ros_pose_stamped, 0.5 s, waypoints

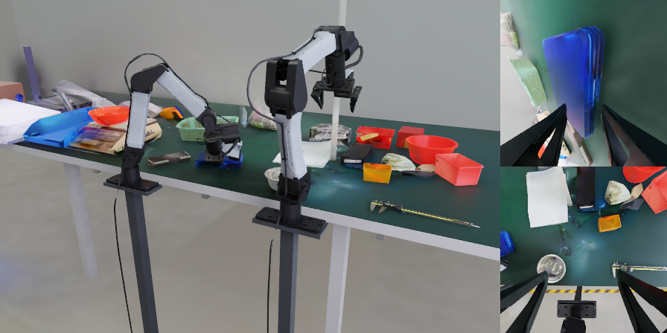R 273 -352 299, 45 3 -89, 2 -100 -2, 98. L 270 112 46, 63 31 -71, -65 -28 -70, 51. Camera -938 -675 559, 83 44 -36, 46 -89 -1
right_pose: {position: {x: 0.2734, y: -0.3516, z: 0.2990}, orientation: {x: -0.973, y: -0.006, z: -0.229, w: 0.012}}
right_gripper: {position: 0.0982}
left_pose: {position: {x: 0.2697, y: 0.1124, z: 0.0464}, orientation: {x: -0.776, y: 0.503, z: -0.197, w: 0.326}}
left_gripper: {position: 0.0507}

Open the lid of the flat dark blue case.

right_pose: {position: {x: 0.2735, y: -0.3516, z: 0.2992}, orientation: {x: -0.973, y: -0.006, z: -0.229, w: 0.012}}
left_pose: {position: {x: 0.2846, y: 0.1181, z: 0.0482}, orientation: {x: -0.777, y: 0.501, z: -0.200, w: 0.324}}
left_gripper: {position: 0.0496}
